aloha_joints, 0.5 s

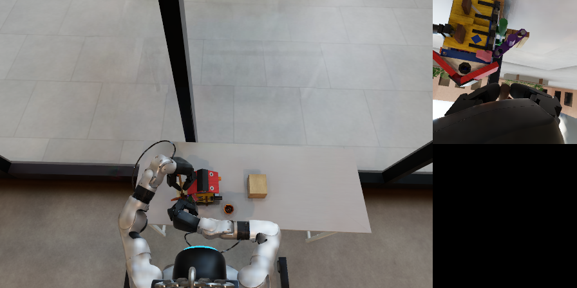R joints -55 -33 76 -25 -108 3 18, 268 76 187, 90 10 -43, -18 97 -16, 14, tips -19 79 127, -19 97 121, -51 43 53. L joints -73 38 -44 32 2 -9 -68, 306 82 215, -67 2 -75, 41 -83 -38, 6, tips 18 76 122, 13 84 121, 47 33 51. Camera 31 -30 1110, 45 -1 -89, 0 -100 2
[-1.276, 0.670, -0.776, 0.563, 0.032, -0.157, -1.185, 0.06, 0.018, 0.076, 0.122, 0.013, 0.084, 0.121, 0.047, 0.033, 0.051, -0.968, -0.578, 1.327, -0.431, -1.880, 0.058, 0.306, 0.14, -0.019, 0.079, 0.127, -0.019, 0.097, 0.121, -0.051, 0.043, 0.053]

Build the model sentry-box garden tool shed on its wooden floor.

[-1.276, 0.670, -0.776, 0.563, 0.032, -0.161, -1.190, 0.23, 0.019, 0.071, 0.124, 0.013, 0.086, 0.122, 0.047, 0.033, 0.051, -0.967, -0.578, 1.327, -0.431, -1.884, 0.061, 0.305, 0.00, -0.019, 0.079, 0.127, -0.019, 0.097, 0.121, -0.051, 0.043, 0.053]
